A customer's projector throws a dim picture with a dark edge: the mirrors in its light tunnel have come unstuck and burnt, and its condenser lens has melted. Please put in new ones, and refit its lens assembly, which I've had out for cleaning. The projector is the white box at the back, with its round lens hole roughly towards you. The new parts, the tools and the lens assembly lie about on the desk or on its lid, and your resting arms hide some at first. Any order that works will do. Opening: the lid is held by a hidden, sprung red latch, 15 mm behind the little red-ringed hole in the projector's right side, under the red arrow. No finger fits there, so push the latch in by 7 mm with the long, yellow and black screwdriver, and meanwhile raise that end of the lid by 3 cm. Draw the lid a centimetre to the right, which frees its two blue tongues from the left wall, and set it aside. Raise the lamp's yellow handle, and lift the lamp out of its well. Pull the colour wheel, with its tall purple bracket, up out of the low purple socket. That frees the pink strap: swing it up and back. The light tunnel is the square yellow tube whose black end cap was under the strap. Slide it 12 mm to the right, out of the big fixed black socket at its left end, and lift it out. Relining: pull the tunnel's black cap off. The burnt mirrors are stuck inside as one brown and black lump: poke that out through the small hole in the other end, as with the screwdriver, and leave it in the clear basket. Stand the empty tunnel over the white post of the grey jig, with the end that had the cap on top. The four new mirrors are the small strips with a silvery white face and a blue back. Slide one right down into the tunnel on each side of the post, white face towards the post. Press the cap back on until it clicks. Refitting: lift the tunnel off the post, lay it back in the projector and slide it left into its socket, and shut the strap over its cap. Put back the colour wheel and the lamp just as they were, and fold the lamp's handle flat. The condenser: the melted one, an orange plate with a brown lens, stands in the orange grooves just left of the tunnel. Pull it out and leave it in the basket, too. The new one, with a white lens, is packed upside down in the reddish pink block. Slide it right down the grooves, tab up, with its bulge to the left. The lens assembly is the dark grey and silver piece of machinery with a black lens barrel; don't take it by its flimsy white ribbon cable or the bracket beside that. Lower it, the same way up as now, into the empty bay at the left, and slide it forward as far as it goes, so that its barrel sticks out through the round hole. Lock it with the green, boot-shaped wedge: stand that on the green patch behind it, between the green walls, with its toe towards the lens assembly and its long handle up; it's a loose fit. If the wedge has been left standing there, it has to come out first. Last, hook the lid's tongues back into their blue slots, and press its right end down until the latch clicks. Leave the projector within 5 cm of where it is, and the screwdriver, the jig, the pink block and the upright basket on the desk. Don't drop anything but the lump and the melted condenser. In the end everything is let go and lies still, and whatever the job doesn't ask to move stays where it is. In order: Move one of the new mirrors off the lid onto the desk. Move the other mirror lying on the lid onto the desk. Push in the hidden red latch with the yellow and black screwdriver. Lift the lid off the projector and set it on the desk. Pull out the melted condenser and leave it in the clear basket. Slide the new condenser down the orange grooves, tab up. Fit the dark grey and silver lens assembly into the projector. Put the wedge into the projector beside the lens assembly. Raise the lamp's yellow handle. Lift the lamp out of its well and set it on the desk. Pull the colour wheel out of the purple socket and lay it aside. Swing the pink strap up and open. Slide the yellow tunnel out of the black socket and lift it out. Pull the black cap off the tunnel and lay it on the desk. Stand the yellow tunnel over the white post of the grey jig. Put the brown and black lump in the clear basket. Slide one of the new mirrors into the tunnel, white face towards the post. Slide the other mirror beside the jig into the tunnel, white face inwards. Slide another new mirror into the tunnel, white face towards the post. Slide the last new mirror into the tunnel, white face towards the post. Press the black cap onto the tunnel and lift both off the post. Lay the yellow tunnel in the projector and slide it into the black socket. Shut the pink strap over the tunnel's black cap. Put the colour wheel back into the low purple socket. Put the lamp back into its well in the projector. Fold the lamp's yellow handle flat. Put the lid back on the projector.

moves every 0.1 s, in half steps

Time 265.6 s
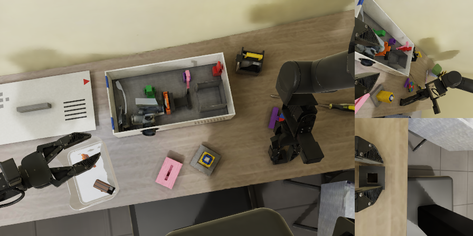C581 R580745254508586450401500485041e588611280 L448691262582535545548499412048e385603192

R498500500500500502460
R498476500
R498452500
R479424506502508500490
